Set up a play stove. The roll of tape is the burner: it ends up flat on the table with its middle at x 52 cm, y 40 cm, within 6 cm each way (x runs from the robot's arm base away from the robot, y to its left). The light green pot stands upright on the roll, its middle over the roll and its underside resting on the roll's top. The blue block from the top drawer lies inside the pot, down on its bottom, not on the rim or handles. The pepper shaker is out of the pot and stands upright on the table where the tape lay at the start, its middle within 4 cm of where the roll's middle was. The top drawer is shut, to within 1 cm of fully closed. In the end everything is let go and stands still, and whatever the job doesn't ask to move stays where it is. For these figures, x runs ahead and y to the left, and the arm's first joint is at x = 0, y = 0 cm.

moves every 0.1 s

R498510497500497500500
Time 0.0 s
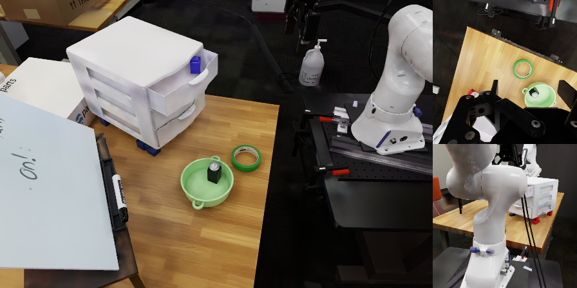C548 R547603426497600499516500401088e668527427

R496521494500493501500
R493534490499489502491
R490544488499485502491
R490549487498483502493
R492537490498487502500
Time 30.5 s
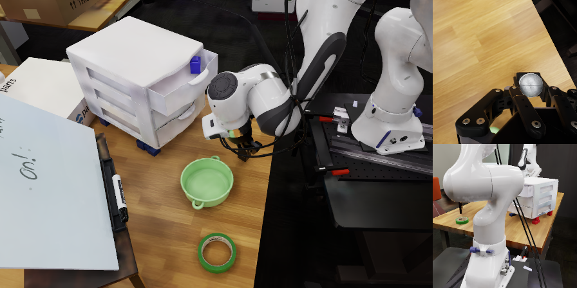C548 R521684409522593529578501437032e585534401

R504512497497502500490
R504511496497503500490
R504508496497503500490
R503505496497503500490
R503503496497502500490
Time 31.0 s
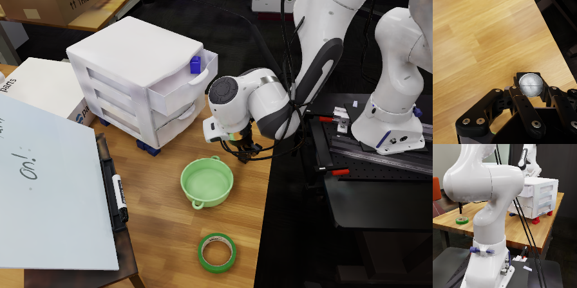C548 R521687409522593529578501437032e583535401

R502502495497502500490
R502502495497502500530
R502502496497502500530
R502501497497502500530
R502501499498501500522
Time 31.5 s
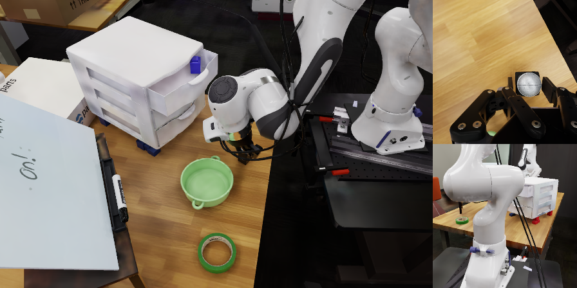C548 R521687408522594527576501435049e583535401

R502500500499500500513
R502500500
R503500500
R503500500
R502499500
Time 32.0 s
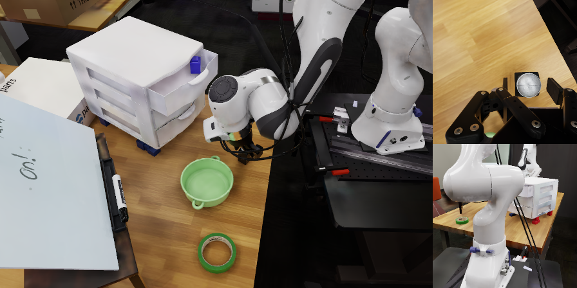C548 R522688408522594526576500435062e583535401

hold
hold
hold
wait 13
R498491498
R495481495
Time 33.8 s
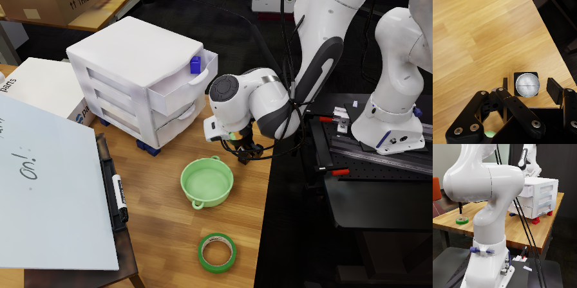C548 R522687408522594526576500435062e584534402

R491463489499504503500
R488446485499508505500
R484449476498513507500
R482458467498516509500
R483473467499515508500
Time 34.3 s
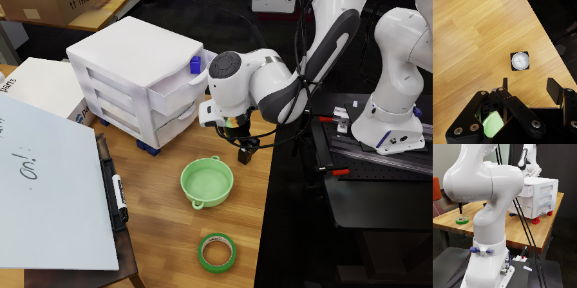C548 R516672400515597520570504428062e592528405

R483489464500515507492
R481500461500515506492
R477506458500515507493
R472510455500515508495
R469514454500515509495
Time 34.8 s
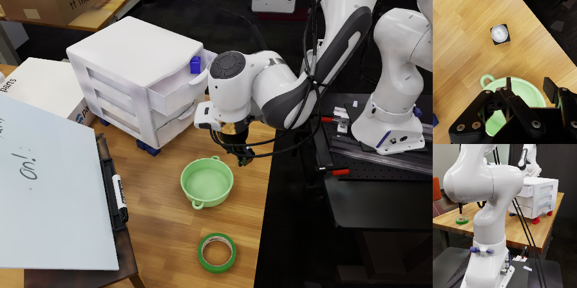C548 R511668386508599515557507418050e593528403

R468517453500515509500
R469517455500514508495
R471517460500513507495
R473516465500511506500
R476515471500510506500
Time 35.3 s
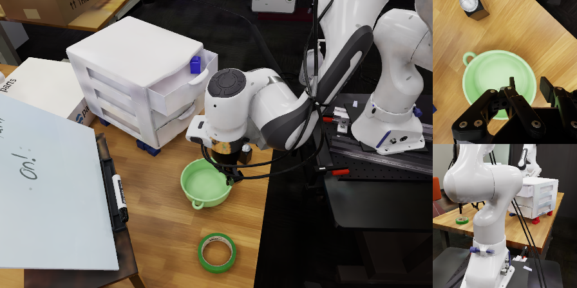C548 R504670371501599512544510411043e590532397

R479514476500509505500
R484512483500507503500
R486512485501506502500
R487511486501505502500
R487511486501505502500
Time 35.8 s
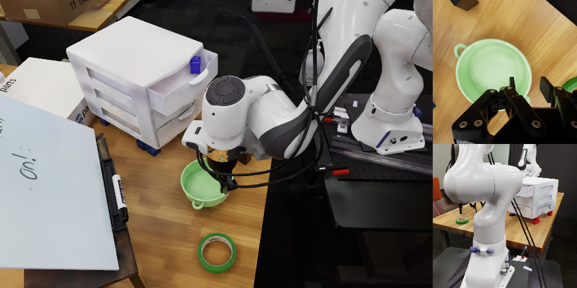C548 R501671367498599511539511409043e589534394

R488512486500505502500
R488512486500505503500
R488512486500505503500
R489512487501504502500
R491512490501503501500
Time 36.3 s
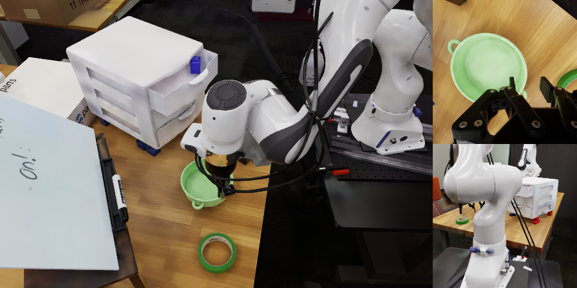C548 R499672364496599511536511407043e589535393

R491511492501503501500
R492511495
R492510495
R493510495
R493510496
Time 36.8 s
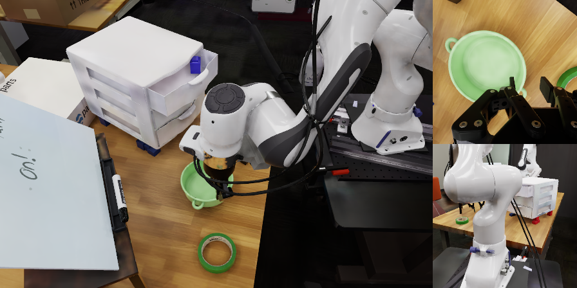C548 R498673362496599511534512407043e588536392

R495508497
R497505498
R498501500
R499498501
R500497502
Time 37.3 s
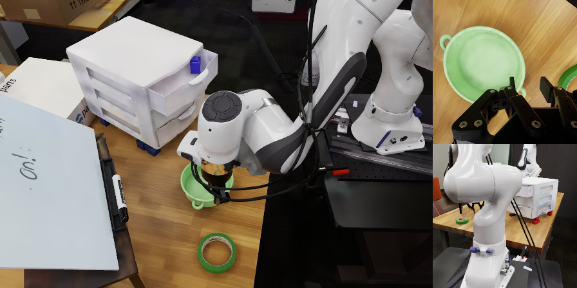C548 R497675361495599512533513406043e586538390

R501497502
R502497502
R503497501
R503497501
R503497501
R503497501
R503497501
R503498502
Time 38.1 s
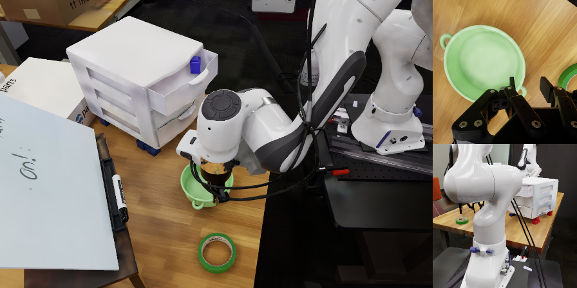C548 R496675361495599511533512406043e586538390

R503499502
R503500503
R503500502
R502500502
hold
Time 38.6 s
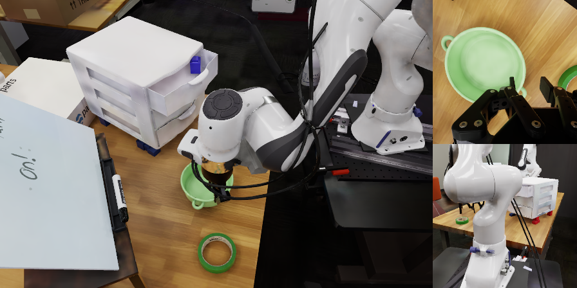C548 R497674362495599511533512406043e586537391

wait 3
R499507501
R499514502
R498525503
R496536503
R494539502
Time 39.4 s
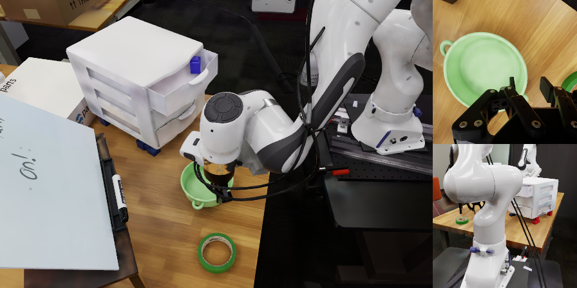C548 R498678363496599512533512406043e585538390

R492539501
R492532499
R491524498
R490516496
R490510495
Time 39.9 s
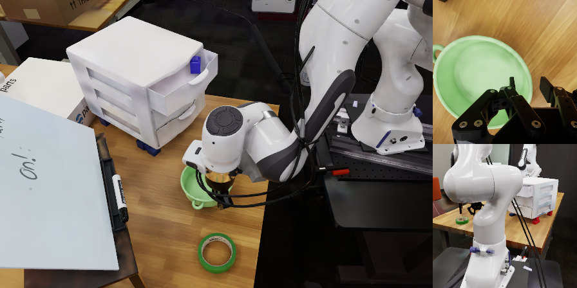C548 R499686365497599513533513407043e582542388

R490508495
R490508495
R490508495
R491508495
R494507496499500500460
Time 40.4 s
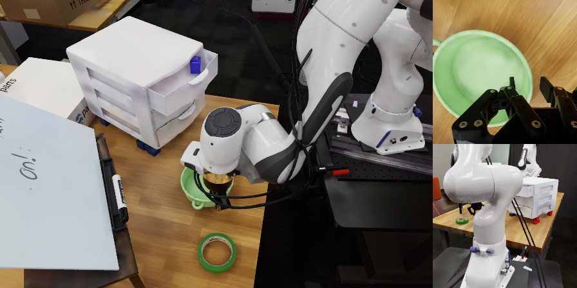C548 R497687364495599512533513407042e581543388

R496505497499500500460
R498502499500500500460
R500500500500500500469
R501498500500500500479
R502497500500500500489
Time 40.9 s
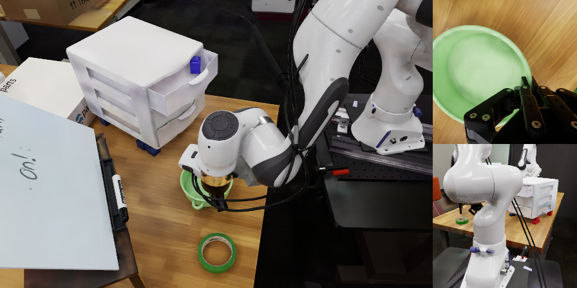C548 R496689363495599512533513407008e580545387

R502497501500500500492
R502497501500500500492
R502497501500500500492
R502497501
R502497501
R502497501
R502497501
R502487501
R502476501
R503461501
R505450503
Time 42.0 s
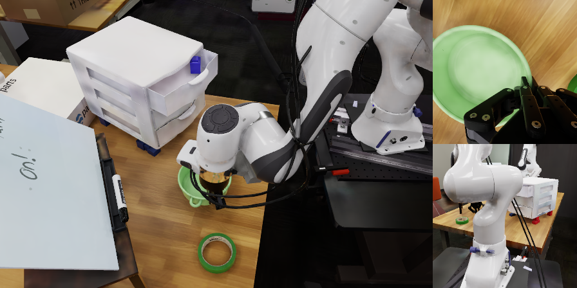C548 R495683362494599510533511406008e582542388

R507459505
R508473506502499498492
R509488508503499498492
R508498509504499498492
R507502508504499498492
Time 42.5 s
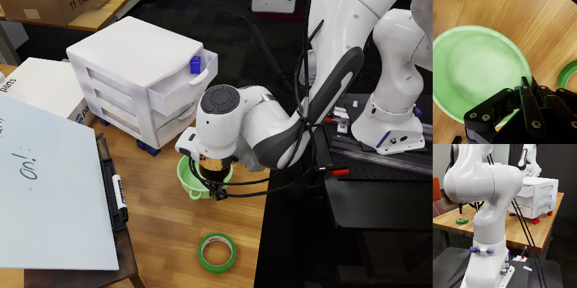C548 R495674362495599509533510406008e586537392

R505501508504499498492
R503500506503499499492
R501499504
hold
hold
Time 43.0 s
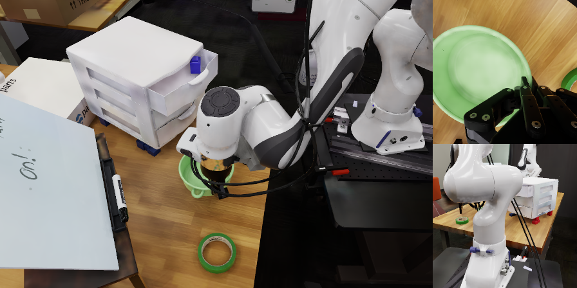C548 R497675364496599511535512407008e586537392

hold
hold
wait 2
R501499488500502500492
R502500477500503500492
R502500463500504500492
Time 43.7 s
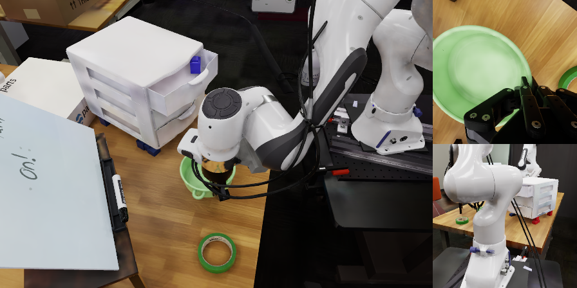C548 R498674361496599512532512406008e586537391

R501501453500504500492
R499503447500505500492
R496506460500504500492
R494509460500504500492
R493511459501504500492
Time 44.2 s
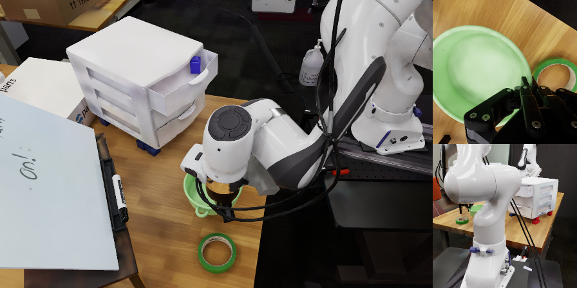C548 R500672346496599512528512405008e588539386

R494511453500505500492
R494512459500503500492
R495512456500504499492
R495512455500504499492
R495512449500505499492
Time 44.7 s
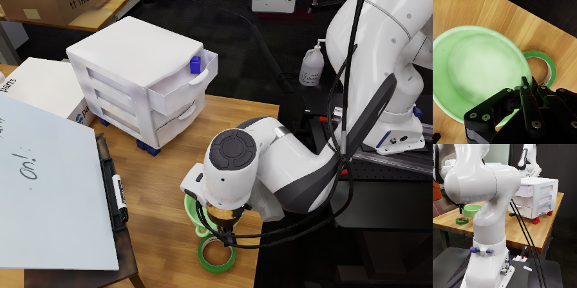C548 R501671332496599513523513404008e588543381

R495512457500504499492
R496516456499504499492
R496518459499504499492
R496519460499504499492
R496519463499503498492
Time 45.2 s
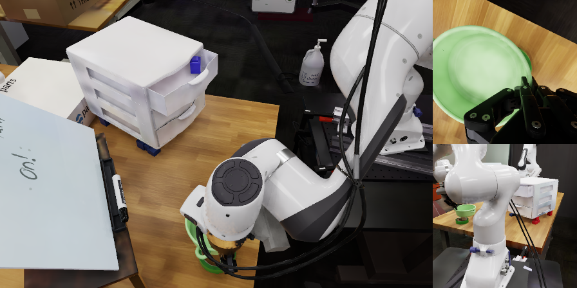C548 R502672320496599513519514403008e587548376

R496519467499503498492
R496521475499502498492
R496523481498502498492
R497524486498502498492
R498524488498501498492
